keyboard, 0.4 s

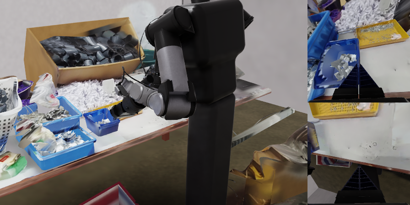R 24 716 1682, -19 97 -16, 69 25 67, 0. L -176 734 1578, -53 62 59, 80 13 58, 4. Camera 816, 0 38 92, 100 0 0

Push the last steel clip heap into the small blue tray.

L> a58 f11 w59 q3 x4
